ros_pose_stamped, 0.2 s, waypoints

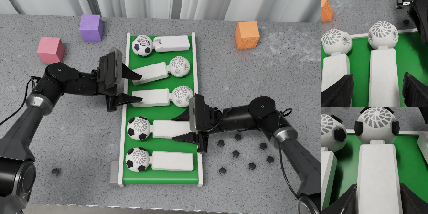R 296 -29 76, 0 84 -54, 100 3 4, 44. L 397 81 116, 13 -85 -51, -99 -6 -15, 58. Camera -1 0 850, 42 2 -91, 3 -100 -1
right_pose: {position: {x: 0.2957, y: -0.0294, z: 0.0760}, orientation: {x: -0.605, y: -0.635, z: -0.348, w: 0.331}}
right_gripper: {position: 0.0439}
left_pose: {position: {x: 0.3968, y: 0.0815, z: 0.1158}, orientation: {x: 0.606, y: -0.624, z: 0.400, w: 0.288}}
left_gripper: {position: 0.0580}

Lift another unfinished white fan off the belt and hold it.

right_pose: {position: {x: 0.2944, y: -0.0294, z: 0.0616}, orientation: {x: -0.610, y: -0.634, z: -0.333, w: 0.339}}
right_gripper: {position: 0.0000}
left_pose: {position: {x: 0.3969, y: 0.0816, z: 0.1158}, orientation: {x: 0.607, y: -0.624, z: 0.400, w: 0.287}}
left_gripper: {position: 0.0584}
